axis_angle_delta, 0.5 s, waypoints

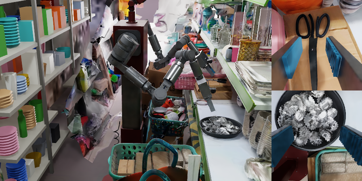R 445 -336 151, 41 4 -91, 9 -100 0, 66. L 507 225 164, 64 -10 -76, -20 -98 -4, 34. Base. Camera 250 -1894 792, -12 93 -34, 99 13 0

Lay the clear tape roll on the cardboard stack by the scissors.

right position: 0.0 0.0 0.0; rotation: -0.77 -0.46 0.44 0.1; gripper: 6.5
left position: -4.7 -16.1 -4.2; rotation: 0.24 0.95 -0.19 15.1; gripper: 3.4
base: 0.0 0.0 0.0
